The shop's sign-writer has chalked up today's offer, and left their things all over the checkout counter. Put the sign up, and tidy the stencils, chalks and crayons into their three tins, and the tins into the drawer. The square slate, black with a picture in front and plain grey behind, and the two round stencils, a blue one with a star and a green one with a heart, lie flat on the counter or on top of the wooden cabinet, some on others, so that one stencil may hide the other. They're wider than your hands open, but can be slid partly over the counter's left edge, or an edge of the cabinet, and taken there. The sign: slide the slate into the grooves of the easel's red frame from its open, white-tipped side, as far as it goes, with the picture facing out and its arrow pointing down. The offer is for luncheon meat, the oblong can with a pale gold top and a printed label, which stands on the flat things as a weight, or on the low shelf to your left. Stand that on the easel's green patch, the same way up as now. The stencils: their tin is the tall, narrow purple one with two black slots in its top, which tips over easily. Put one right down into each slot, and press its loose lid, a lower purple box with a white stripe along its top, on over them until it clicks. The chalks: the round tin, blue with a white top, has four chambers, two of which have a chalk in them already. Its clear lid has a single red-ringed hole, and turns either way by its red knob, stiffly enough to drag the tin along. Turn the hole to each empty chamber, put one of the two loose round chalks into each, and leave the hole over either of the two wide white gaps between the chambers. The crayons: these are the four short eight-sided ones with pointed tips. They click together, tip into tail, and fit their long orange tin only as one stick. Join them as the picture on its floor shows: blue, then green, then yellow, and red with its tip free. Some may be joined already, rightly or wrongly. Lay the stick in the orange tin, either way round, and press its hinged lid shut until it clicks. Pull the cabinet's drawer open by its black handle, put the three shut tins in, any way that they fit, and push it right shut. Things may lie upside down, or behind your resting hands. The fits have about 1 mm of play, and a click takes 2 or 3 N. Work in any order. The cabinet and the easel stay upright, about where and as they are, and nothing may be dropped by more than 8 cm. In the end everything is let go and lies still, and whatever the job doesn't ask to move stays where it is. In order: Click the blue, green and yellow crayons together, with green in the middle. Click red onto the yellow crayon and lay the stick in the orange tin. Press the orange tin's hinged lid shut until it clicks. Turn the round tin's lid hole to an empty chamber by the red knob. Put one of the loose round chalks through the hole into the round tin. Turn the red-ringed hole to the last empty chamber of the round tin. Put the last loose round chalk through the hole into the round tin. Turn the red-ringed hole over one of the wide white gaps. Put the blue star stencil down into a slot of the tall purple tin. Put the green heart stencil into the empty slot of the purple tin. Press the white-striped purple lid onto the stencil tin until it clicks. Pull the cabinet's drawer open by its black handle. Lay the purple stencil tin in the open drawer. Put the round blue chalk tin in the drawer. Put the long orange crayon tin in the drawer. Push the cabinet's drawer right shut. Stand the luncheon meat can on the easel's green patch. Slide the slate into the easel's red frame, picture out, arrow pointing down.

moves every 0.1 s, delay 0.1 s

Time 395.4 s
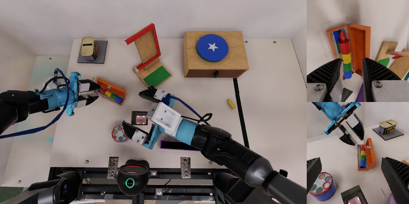C573 R484603276414533539542500591092 L444626301547576545538437568028

hold
hold
hold
L502482503502504504472
L505464505503509508472
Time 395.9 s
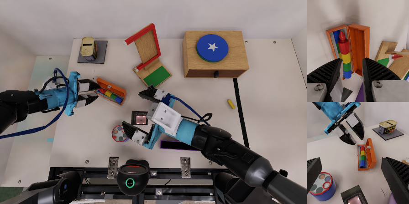C573 R484603276414533539542500591092 L444625301547576545539437567015

L511460511506521518486
L517466512508532526500
L520482513509538531500
L520496514508540533500
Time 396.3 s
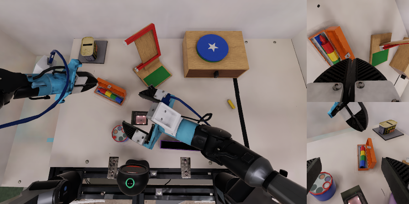C573 R484603276414533539542500591092 L449611306540583539571445544000

L520510515508540534500
L519515517508541535500
L518520517509540533500
L517524517509538532500
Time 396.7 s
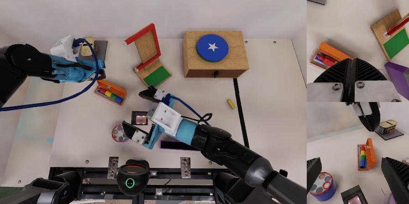C573 R484603276414533539542500591092 L455612311526591533595470506000

L514530514507531526500
L513534514506525521500
L508525511504515512500
L506515508503508506500
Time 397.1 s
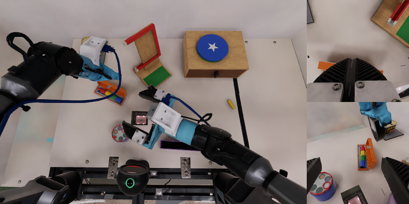C573 R484603276414533539542500591092 L459621315511594532596499471000

L503507505502504502500
L503506503
L504506502
L503506501
